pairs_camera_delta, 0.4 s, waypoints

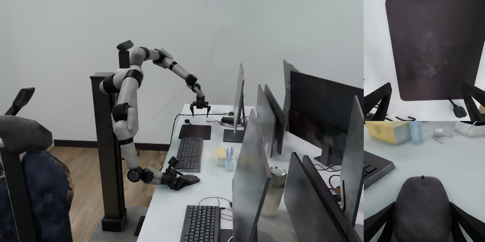R 16 286 1565, 86 13 49, 44 30 -85, 64. L 122 -36 2148, 0 96 28, -99 -4 11, 89. Camera 822, 0 -94 -34

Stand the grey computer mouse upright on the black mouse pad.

R: position x=-1 y=-24 z=-7 rotation rx=+0.2 ry=-0.1 rz=+0.1 grip=-28 | L: position x=-3 y=+1 z=-8 rotation rx=-2.4 ry=-0.5 rz=+0.2 grip=+1
